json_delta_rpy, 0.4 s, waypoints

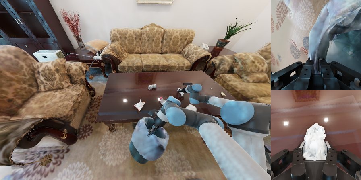R 880 -233 530, 57 -6 -82, -11 -99 0, 41. L 359 294 677, -41 48 -77, 49 -60 -63, 6. Camera 208 405 1285, 69 -4 -72, -5 -100 1

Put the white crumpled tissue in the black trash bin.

{"right": {"position": {"x": -81.2, "y": 70.4, "z": 112.2}, "rotation": {"roll": 8.9, "pitch": 18.0, "yaw": -4.0}, "grip": 0.01}, "left": {"position": {"x": -0.1, "y": 0.0, "z": -0.2}, "rotation": {"roll": 0.1, "pitch": 0.1, "yaw": -0.1}, "grip": 0.00}}
